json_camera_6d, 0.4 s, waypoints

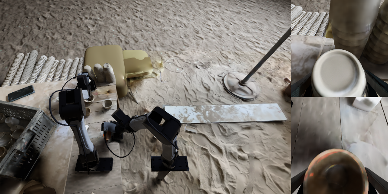R -220 234 937, -71 48 52, -14 -81 57, 77. L -420 -97 1118, -25 -35 90, 96 -22 18, 67. Camera 1427, 2 -57 -82
{"right": {"position": [-0.220, 0.234, 0.937], "rotation": [-0.692, -0.332, -0.641, -0.136, -0.812, 0.568], "gripper": 0.077}, "left": {"position": [-0.420, -0.097, 1.118], "rotation": [-0.134, -0.910, -0.393, 0.960, -0.218, 0.177], "gripper": 0.067}}

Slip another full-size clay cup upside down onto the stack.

{"right": {"position": [-0.220, 0.234, 0.938], "rotation": [-0.693, -0.334, -0.639, -0.134, -0.811, 0.570], "gripper": 0.068}, "left": {"position": [-0.418, -0.099, 1.119], "rotation": [-0.124, -0.905, -0.406, 0.962, -0.210, 0.176], "gripper": 0.065}}
